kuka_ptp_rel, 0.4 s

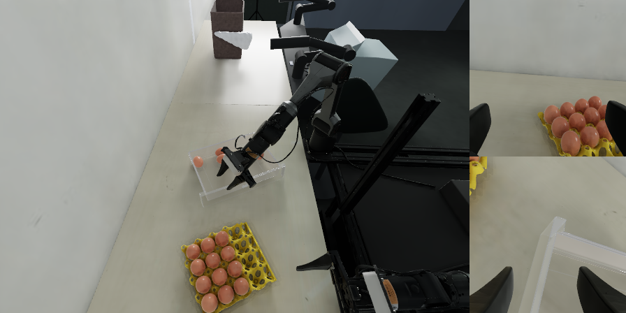R joints 40 104 -61 -41 14 32, 381 -37 124, 59 27 -76, 62 -76 22, 52. L joints 6 1 1 -1 10 -3, 185 309 224, 99 8 -12, 9 -99 5, 98. Camera 330 399 736, 3 -66 -75, -100 -5 0

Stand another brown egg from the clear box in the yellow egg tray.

R: PTP_REL {A1 -3.60, A2 0.98, A3 -4.45, A4 9.71, A5 12.25, A6 -7.59}
R: GRIP(52.1)
